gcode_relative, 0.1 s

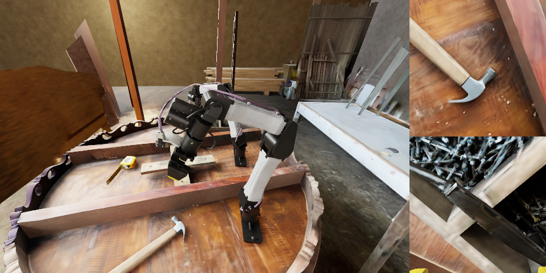R 296 -484 134, 6 0 -100, -66 -75 -4, 53. L 277 270 305, 48 1 -88, -1 -100 -1, 94. Camera 149 713 663, 7 -87 -48, -100 -8 0

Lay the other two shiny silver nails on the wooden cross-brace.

T1 G91 G1 X-19.4 Y-15.6 Z1.9 A-0.1 B0.3 C-7.6 S51.7
